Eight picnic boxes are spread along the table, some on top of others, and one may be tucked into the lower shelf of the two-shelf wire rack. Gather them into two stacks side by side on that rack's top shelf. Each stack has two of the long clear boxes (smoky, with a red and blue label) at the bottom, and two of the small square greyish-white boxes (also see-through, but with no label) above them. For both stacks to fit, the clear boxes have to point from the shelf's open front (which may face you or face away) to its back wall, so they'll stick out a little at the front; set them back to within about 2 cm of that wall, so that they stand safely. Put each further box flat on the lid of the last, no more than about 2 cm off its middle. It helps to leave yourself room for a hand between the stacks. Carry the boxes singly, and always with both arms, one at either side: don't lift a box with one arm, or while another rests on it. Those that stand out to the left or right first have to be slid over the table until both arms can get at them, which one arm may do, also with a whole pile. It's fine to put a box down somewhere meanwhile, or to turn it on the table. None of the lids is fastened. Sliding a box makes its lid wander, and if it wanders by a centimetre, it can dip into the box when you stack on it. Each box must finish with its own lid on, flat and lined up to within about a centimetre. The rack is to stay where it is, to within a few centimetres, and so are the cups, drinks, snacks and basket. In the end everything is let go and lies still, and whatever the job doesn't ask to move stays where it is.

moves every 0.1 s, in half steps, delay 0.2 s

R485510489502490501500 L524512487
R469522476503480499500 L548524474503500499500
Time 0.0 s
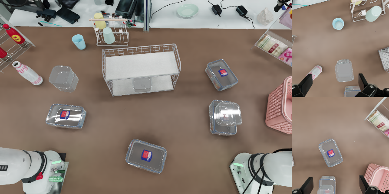C566 R630610383501600506600499497088e626565262 L372615402497600508598505479088e365568279

R447538457504466500500 L583540455505502498500
R438546448506458501500 L593548444507502499500
R435552445507456503500 L603556438507500499500
R433552446507456503500 L604558441507500499500
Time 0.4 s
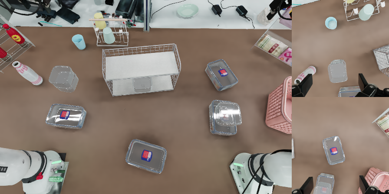C566 R622615377500600507599499516088e626563255 L385620396498600510598504478088e366566272

R430552447507454503500 L604556441507502499500
R428552446507454503500 L603554443507502499500
R431552445506454505500 L604554441508500497500
R433552446505454504500 L603554443506500496500
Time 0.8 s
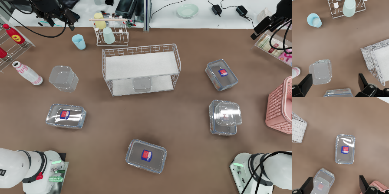C566 R608625366495599511588499548088e626563241 L407632384499599514597504477088e367563261

R429552449505454504500 L603554443505500498500
R429552449506454505500 L604554443507500499500
R427550448506454507500 L604554441507502499500
R430550447504454506500 L601554437508502497500
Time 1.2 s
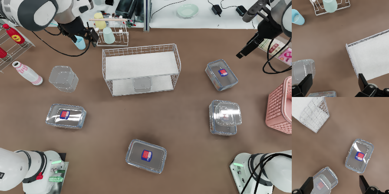C566 R593636355489599511566499575088e628563232 L429643372501598518597503477088e369563256

R427550450504454506500 L593554431508500497500
R427550450503456508500 L589556425507500499500
R427550448503456508500 L577556413505500498500
R427550448501454507500 L571552407505500498500
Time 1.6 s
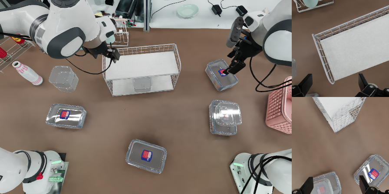C566 R578646344481598508536499593088e631564227 L450654357503597522597503475088e371563254

R427550450501454507500 L556552396508502497500
R427550450501454507500 L548550390508502497500
R426550451499454506500 L534548386506500496500
R423550448498454508500 L528546385505500498500
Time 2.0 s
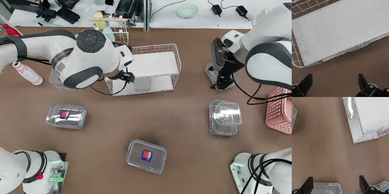C566 R563657333475597501502500600088e633564229 L465665337505596526597502474088e372563250

R421550451498454508500 L527546382507500499500
R424550451498454508500 L526546380507500499500
R424550451497454505500 L527546382506500496500
R422550450497456505500 L527546382506500496500
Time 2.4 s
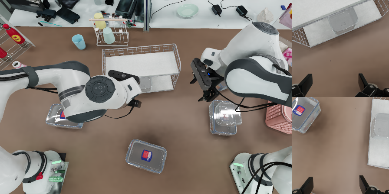C566 R548667321472596491468500595088e631563236 L472675312506595529596502474088e371563243

R421550451497456507500 L527546382505502498500
R422550450495454506500 L528546380505502498500
R422548450495454506500 L531548384505500498500
R420548449496454505500 L529550383506500496500
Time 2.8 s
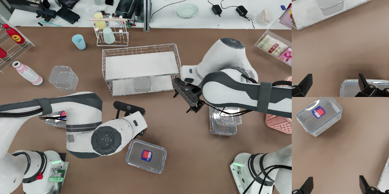C566 R532678310474594480438500578088e623563245 L477684286508594533596501472088e373563239

R421548447496454505500 L532548382505500498500
R420548449494454504500 L530546386505500498500
R425554449494458504500 L530546390
R429560449495462502500 L527548393505500498500
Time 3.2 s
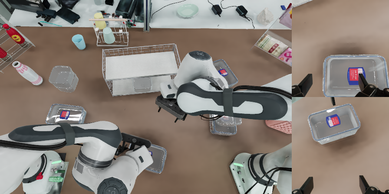C566 R517689299481593468415500552088e610565255 L483694261510593536596501472088e380564244

R450564456497476501500 L516544410
R464562465497486501500 L510538423
R483550479499494502500 L500528449
R488538483 L496524463
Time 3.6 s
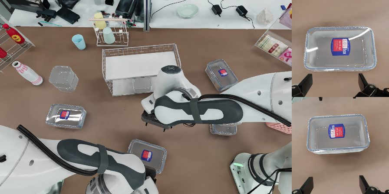C566 R504701288488592462405500531088e596570263 L487704240511592538596501471088e395570258

R493518492 L497514483
R498504495 L502504496
L503500504
hold
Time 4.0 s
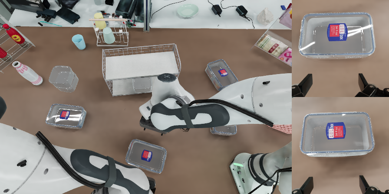C566 R503708286488591461404500529088e592573265 L486708233511592538596500471088e401572259

hold
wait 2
R495522487 L503524512
R492546474 L506546520
R485572462 L509572528
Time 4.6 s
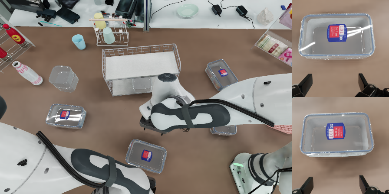C566 R502708285488591461404500529088e592573265 L487708233511592539596501471088e402573260

R484578459 L512576530501502498500
R487560467 L514558527
R491546478 L511542519
R492520485 L512516517
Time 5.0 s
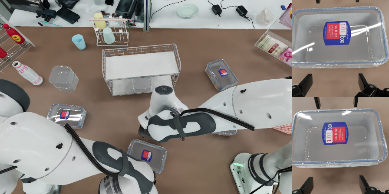C566 R501721277488591461404500529088e586577267 L487722239511591539596501471088e409579264

R492508485 L507506517
R490498484 L507498514
R493500483 L507498517
R493500483 L507498519
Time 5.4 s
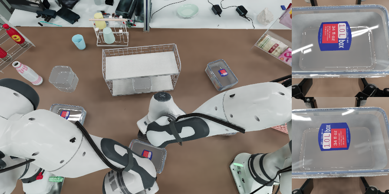C566 R499725274488591461404500529088e583579268 L489726243511591540596501471088e413582266

R494500480 L507498523
R495476482 L507474523
R495452482 L506448525
R506420507498510499500 L508416553503510499500
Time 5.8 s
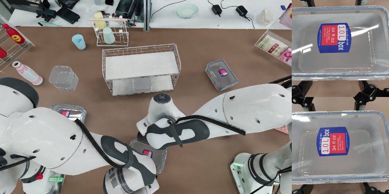C566 R499725273488592462404499529088e584578267 L490726244511592538596500471088e411581267

R517408530496522498500 L509402579503522499500
R524414551498528499500 L512406601501528498500
R523424549497528501500 L510416600501528498500
R517434539497526501500 L510428591503528499500
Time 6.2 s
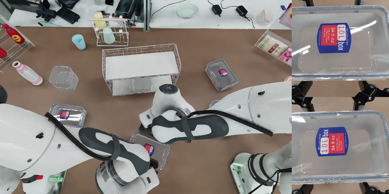C566 R502710280484592464408500540088e593572263 L490711252515592537592500461088e399573263

R516438536496526500500 L512430587503526499500
R511442532496522500500 L511434583501524498500
R509446528497520501500 L514436578501522498500
R506448525498520499500 L514438573502520496500
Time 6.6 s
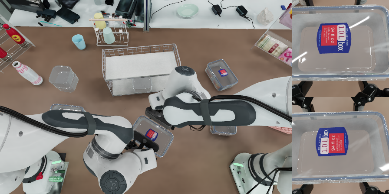C566 R508697293477592467418500557088e603567258 L491698268522592533582501443088e386566255

R507448523498520499500 L515438571502520496500
R505446527497520501500 L516438574502520496500
R504446529497520501500 L516436574501520498500
R504444529497520501500 L518434575500522496500
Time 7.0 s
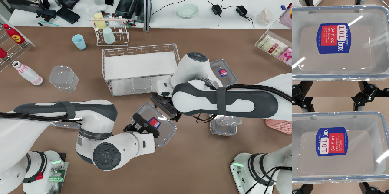C566 R512687303472592472427499569088e610565255 L492688280527592529573501432088e379564247

R503442530497522501500 L519432577500524496500
R504438533497524501500 L519428582500524496500
R507436537497524501500 L522426584500526496500
R506434543497526501500 L523424591500526496500
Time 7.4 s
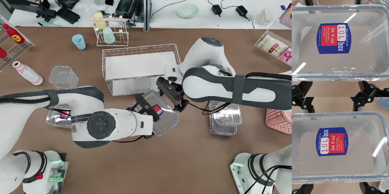C566 R517676313468592476440499580088e615564252 L493677294531592525561501421088e375563245

R504434548497526501500 L523424595500528496500
R504442562498528499500 L524430609500528496500
R503446572497528501500 L527434619500530496500
R499458590497526501500 L527448635500528496500
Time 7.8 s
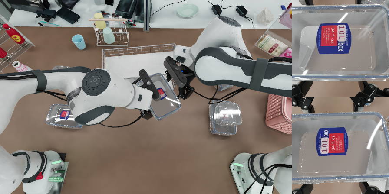C566 R521663325464592483457499590088e619563250 L495665311534592518544501410088e374563249

R495466599497524501500 L524456640498526495500
R490482610498522499500 L521474647498524495500
R489490612497522501500 L521482647500522496500
R486510604497518501500 L521500634500520496500
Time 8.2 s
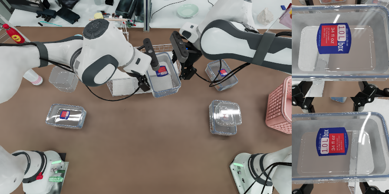C566 R525655346461592491476500597088e616564257 L496657338537592510525500403088e380565262

R486522595499516502500 L521512623500516496500
R483548554499508502500 L518538573500510496500
R482564520 L519556534502504496500
R480558495 L519550502
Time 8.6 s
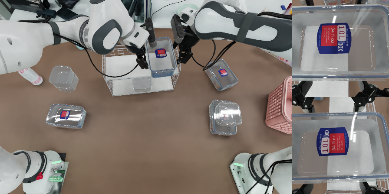C566 R526659368460592495488500599088e610568269 L496660364538592504512499401088e386572279

R479540497 L519532502503500495500
R479514497 L517506501
R479502497 L517494501503500495500
R480496495 L519488502503500495500
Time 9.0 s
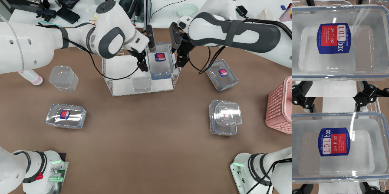C566 R526670369461592495489501599088e607570273 L496671366538592504511499401088e389575284

R480496495 L518488500
R480496495 L518488500
R480496495 L518488500
R480496495 L518488500
R480496495 L518488500
R480496495 L518488500
R480496495 L518488500
R480496495 L518488500
R480496495 L518488500
R480496495 L518488500
R479504492 L517498497
R478514490 L517506497
R479518492 L517510497
R479516497 L519508502
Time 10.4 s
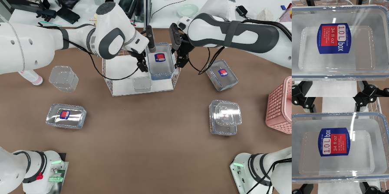C566 R526671369461592495489501599088e607571273 L496672366538592504511499401088e389576284

R481510498 L519502502
R480510495 L519502502
R488506497 L509500500
R497504496 L501500498
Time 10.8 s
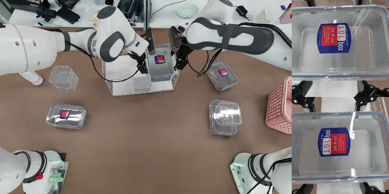C566 R526674369461592495489501599088e606571274 L496675366538592504511500401088e389576285

R505504498 L493498497
R512502499 L485496495
R519480502 L478468496
R519460502 L477442498
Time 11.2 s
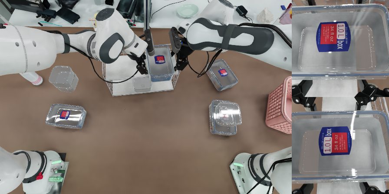C566 R527675369460591495488500599088e607571274 L495676366540592504511500401088e388575284

R521436501 L460416492
R528430502 L442412488498502499500
R539434505 L407446478494504499500
R548440505 L382478468489506499500
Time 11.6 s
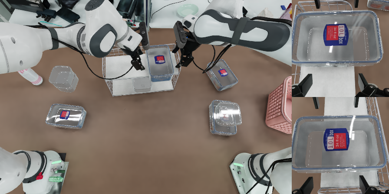C566 R530666369459591495488500599088e610569271 L489664365540592505511500401088e384571278

R552456507 L367500468489506499495
R548468505 L371496469491506500495
R538480505 L374498467491506500493
R530484503 L373504468491506500500
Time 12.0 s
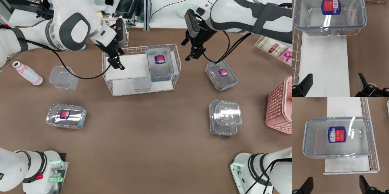C566 R540654370459591495489500599088e614567266 L465659360539592497507493400085e374565266

R515492501 L373512468489506499495
R506498501 L376514468489506499500
L377520470491506500500
L376524472493506501500
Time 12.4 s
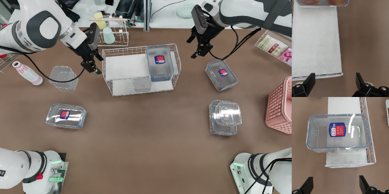C566 R545651371459591495488500599088e616566265 L438661353538592488503486401078e368563256

L377530470493506501500
L379534471491506500500
L379538471491506500494
L380538472490506502494
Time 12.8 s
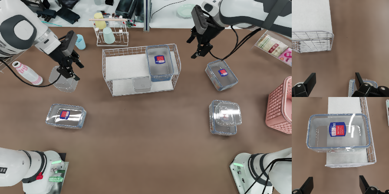C566 R545651371459591495488500599088e616566265 L412667347537591481499479402077e364562251

L380538472492506503493
L380540474493506501500
L380540474491506500495
L380540474490506502500
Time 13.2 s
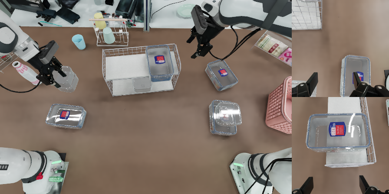C566 R545651371459591495488500599088e616566265 L387675342535590473495473404070e361562251

L381540476492506503495
L381540476492506503500
L389544474491506500500
L399548474491506500500
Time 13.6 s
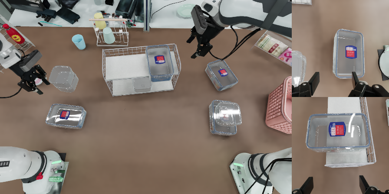C566 R545651371459591495488500599088e616566265 L362684336532588466492466406065e358563257

L436558472495506502500
L463564471
L494554475
L501542480
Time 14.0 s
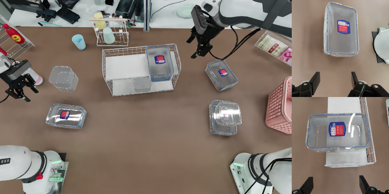C566 R545651371459591495488500599088e616566265 L344695329530586459489461409064e355564265

L503518493
L504506500
L503500504
hold
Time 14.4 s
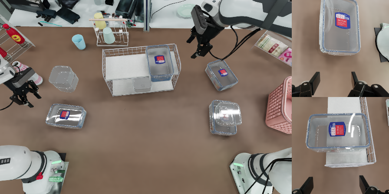C566 R545651371459591495488500599088e616566265 L344702326529587460489461409064e355564267

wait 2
L506518492
L513536482
L524562469
L528574465
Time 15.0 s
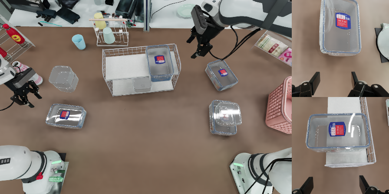C566 R545651371459591495488500599088e616566265 L345704325530587460489461408064e355565268

L528574465
L525566470
L523546480
L523536484
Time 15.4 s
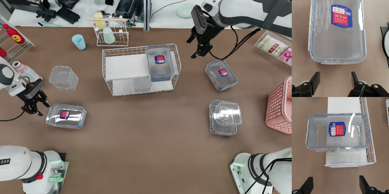C566 R545651371459591495488500599088e616566265 L350718317529587460489461408064e355566273

L527518491500498500500
L530508492
L550500493500496500500
L567498490500494500500
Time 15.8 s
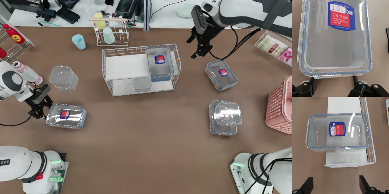C566 R545651371459591495488500599088e616566265 L355724314530587460489461408064e357567276

L585498489
L590500492
L594500494
L592500493
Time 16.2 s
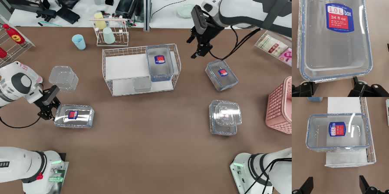C566 R545651371459591495488500599088e616566265 L369724312531586460491461408064e360566274

L590498492
L590498492
L592500493
L592500493
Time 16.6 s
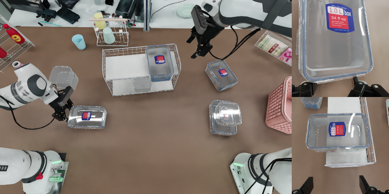C566 R545651371459591495488500599088e616566265 L388724310531586460491461408064e365566273

L591500495504500500500
L591500499507502499500
L589500505512514499495
L585498512514524498495
